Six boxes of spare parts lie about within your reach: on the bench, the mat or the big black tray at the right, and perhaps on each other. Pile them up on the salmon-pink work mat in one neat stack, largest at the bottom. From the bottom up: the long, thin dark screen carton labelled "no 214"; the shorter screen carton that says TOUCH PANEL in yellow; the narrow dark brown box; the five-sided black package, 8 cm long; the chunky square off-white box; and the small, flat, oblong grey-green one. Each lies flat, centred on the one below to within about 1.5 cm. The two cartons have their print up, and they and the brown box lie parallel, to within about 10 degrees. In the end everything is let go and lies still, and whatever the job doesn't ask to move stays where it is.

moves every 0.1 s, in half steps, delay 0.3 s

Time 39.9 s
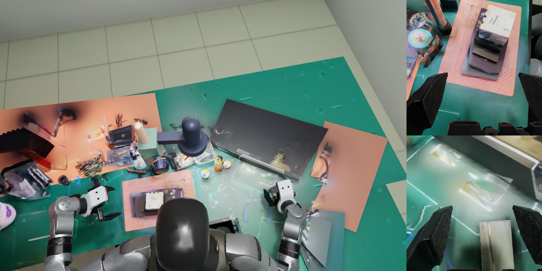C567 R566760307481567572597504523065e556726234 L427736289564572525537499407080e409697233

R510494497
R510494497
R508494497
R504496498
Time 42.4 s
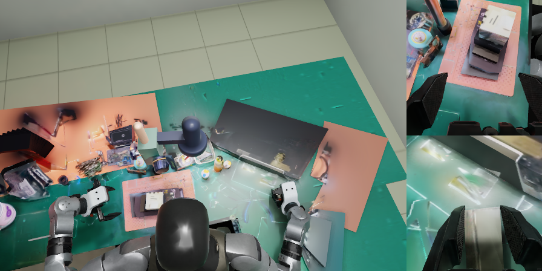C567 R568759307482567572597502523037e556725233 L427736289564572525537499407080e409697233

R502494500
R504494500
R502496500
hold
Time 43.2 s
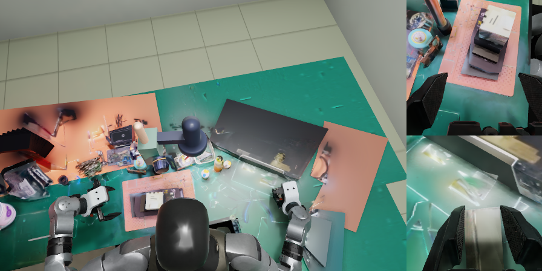C567 R568759307482567572597502522037e557724234 L427736289564572525537499407080e409697233

R386492531492454498490
R362490535490446497490
R348490525490440497490
R343492510488438499490
R345488486490434499490
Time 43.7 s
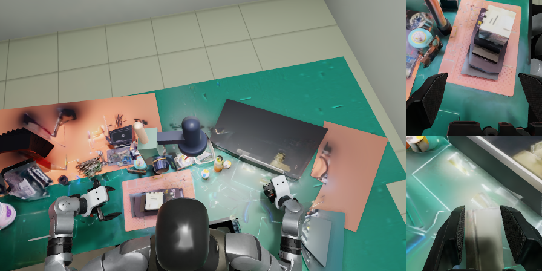C567 R553755313468569565590500544037e559724239 L427736289564572525537499407080e409697233

R346484468490432499490
R353480441492432501490
R362476427494434502490
R369474410496438504490
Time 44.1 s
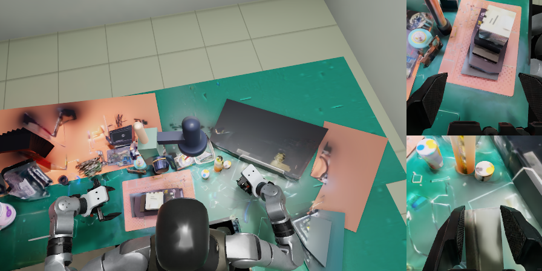C567 R526751314447571547566500575037e562723251 L427736289564572525537499407080e409697233

R374472406498440504490
R373474410500446506490
R373476420500452504490
R386488437496464502490
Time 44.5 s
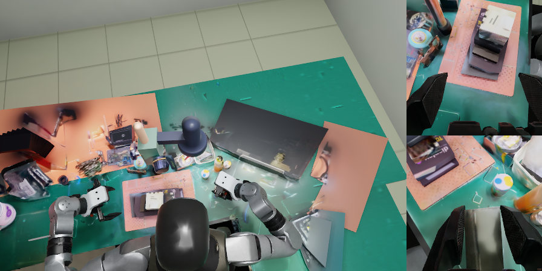C567 R502745301431569523533502594037e559724263 L427736289564572525537499407080e409697233

R397498441492470498490
R412506466494482496490
R413504481494486498490
R410506492494492500490
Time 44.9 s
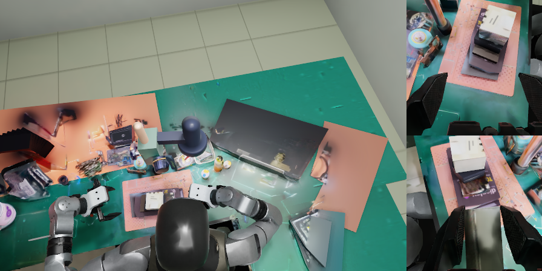C567 R480739292424564508511500599037e546727278 L427736289564572525537499407080e409697233

R410508504498498498490
R407506508500500498490
R407504516502504500490e438474530
R417510517502504496490e452466531
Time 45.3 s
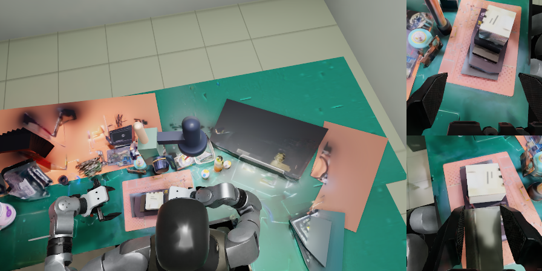C567 R464738289422563501504503600037e532728286 L427736289564572525537499407080e409697233

R427518511502502494490
R452522501501498492490
R473522508503500490490
R488518507504500494490
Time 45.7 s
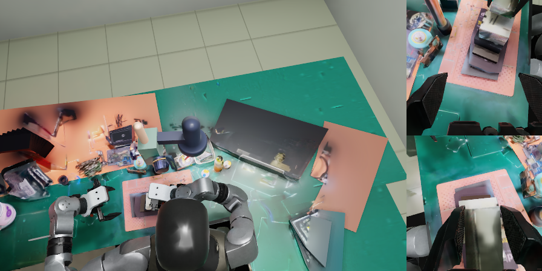C567 R450739292423564503506503600037e523725290 L427736289564572525537499407080e409697233

R490514503e501486510
R492506501e503486510
R494502498
R492498494
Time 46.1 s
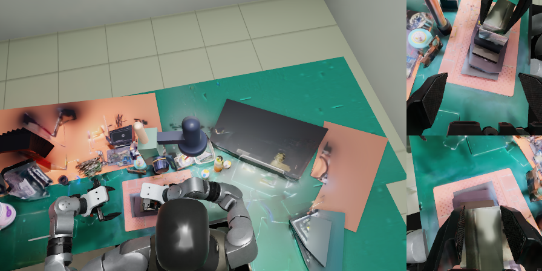C567 R447743293425566504508503600037e520724291 L427736289564572525537499407080e409697233

R494496494
R494498496
R494496496
R494498498
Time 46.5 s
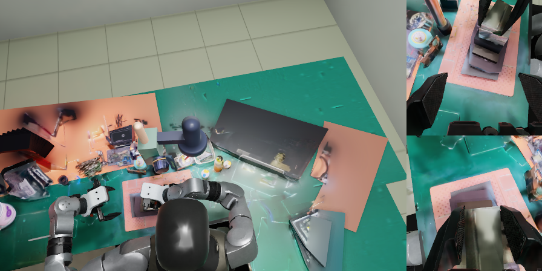C567 R447744294425566505508503600037e521723291 L427736289564572525537499407080e409697233

R496498500
hold
hold
hold
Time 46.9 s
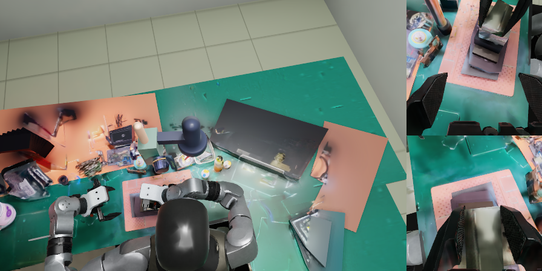C567 R447744293425566504507502600037e520722292 L427736289564572525537499407080e409697233

R500500500500500500522
R500500500500500500522
R514484497500500502519
R528468494500500506505
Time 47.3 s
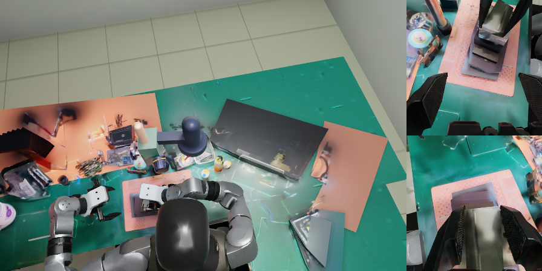C567 R447744293425566504507502600040e520722292 L427736289564572525537499407080e409697233

R557464492499498512500
R579470491501500516500e593502490
R597482494501500516507e622500474
R599482490501498518507
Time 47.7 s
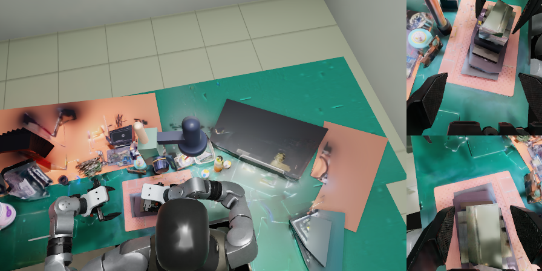C567 R451740293423564504507501600059e526722291 L427736289564572525537499407080e409697233

R604486501501498520510
R607490513505500518507
R605490513507498518511
R603488515509498519508
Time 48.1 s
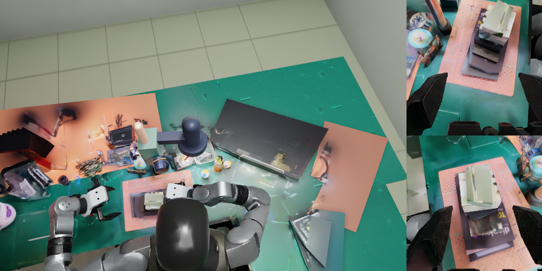C567 R470739292419559504508504600068e547721283 L427736289564572525537499407080e409697233

R593490516511498515508
R579490519511500513505
R543486519511500509500
R519490513508500504500
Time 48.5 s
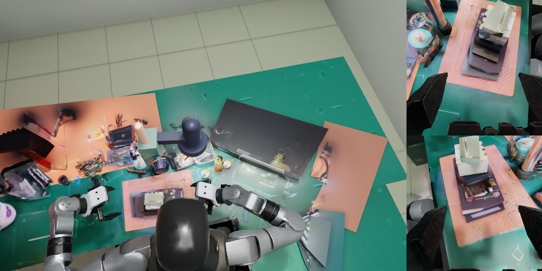C567 R490740294414551505510506599080e564714266 L427736289564572525537499407080e409697233

R506496506
R506502502
R506502500
R504502500
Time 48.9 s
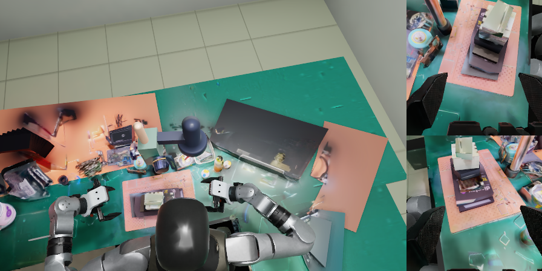C567 R495739296412547507509502600082e567711260 L427736289564572525537499407080e409697233

R504502500
hold
hold
hold
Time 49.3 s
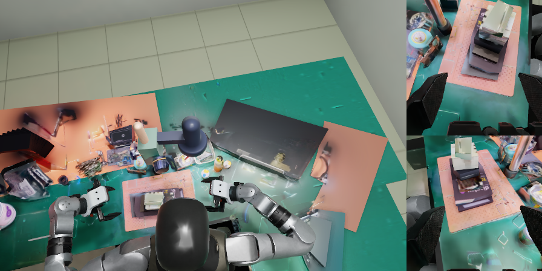C567 R495738296412547507509501600082e567711259 L427736289564572525537499407080e409697233

hold
hold
hold
hold
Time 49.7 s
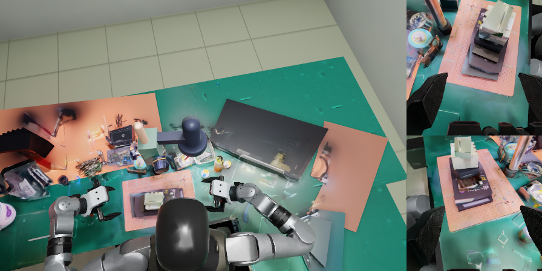C567 R495739296412547507509501600082e568710259 L427736289564572525537499407080e409697233

hold
hold
hold
hold
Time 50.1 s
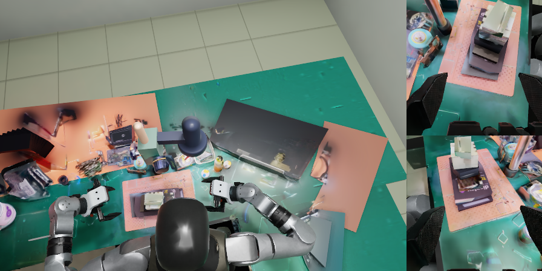C567 R495739296412547507509501600082e568710259 L427736289564572525537499407080e409697233

hold
hold
hold
hold
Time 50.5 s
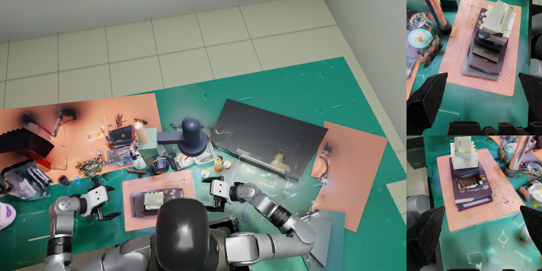C567 R495739296412547507509501600082e568710259 L427736289564572525537499407080e409697233

done
